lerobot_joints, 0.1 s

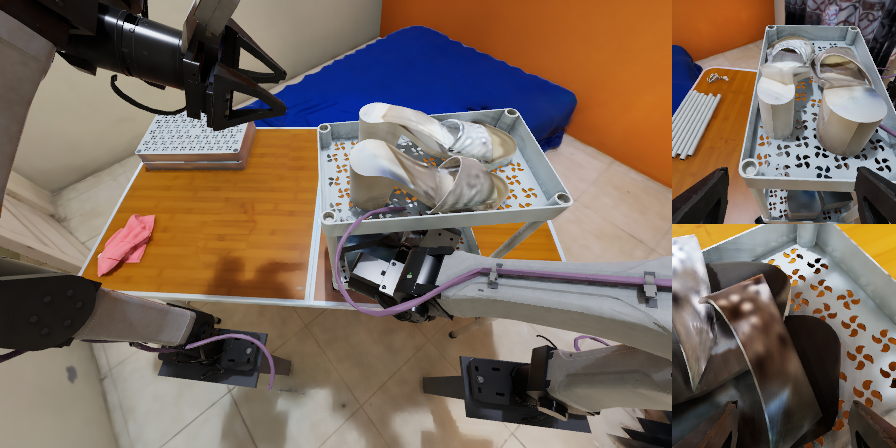R joints 69 93 52 -52 48 94, 205 -122 99, 68 -29 -67, -39 -92 0, 57. L joints -8 86 111 -81 59 51, 267 129 427, 18 -89 -42, -98 -20 1, 64. Camera -28 11 620, 50 10 -86, 11 -99 -5
{"right_j1.pos": 69.0, "right_j2.pos": 92.9, "right_j3.pos": 52.1, "right_j4.pos": -52.1, "right_j5.pos": 48.1, "right_j6.pos": 93.7, "right_grip.pos": 63, "left_j1.pos": -7.5, "left_j2.pos": 85.8, "left_j3.pos": 111.2, "left_j4.pos": -81.0, "left_j5.pos": 59.4, "left_j6.pos": 50.9, "left_grip.pos": 72}

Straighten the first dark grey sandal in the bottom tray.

{"right_j1.pos": 77.3, "right_j2.pos": 91.2, "right_j3.pos": 54.7, "right_j4.pos": -61.2, "right_j5.pos": 48.2, "right_j6.pos": 100.2, "right_grip.pos": 58, "left_j1.pos": -7.5, "left_j2.pos": 85.8, "left_j3.pos": 111.2, "left_j4.pos": -81.0, "left_j5.pos": 59.4, "left_j6.pos": 50.9, "left_grip.pos": 72}
